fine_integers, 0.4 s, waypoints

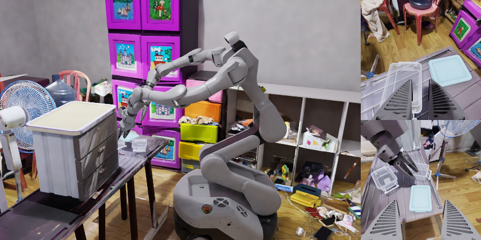R 602 -249 122, 39 54 -75, 81 -58 0, 114. L 674 -93 47, 37 -41 -84, -75 -66 0, 41. Base. Camera 330 1826 862, -2 -94 -34, -100 2 0
60166,-24879,12227,-23706,-12191,-9036,11364,67352,-9264,4689,25567,-11532,7670,4098,0,0,0

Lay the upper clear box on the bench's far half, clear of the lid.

60161,-24890,12206,-23734,-12169,-9026,11528,66089,-7918,10605,25132,-11277,8420,4218,0,0,-6
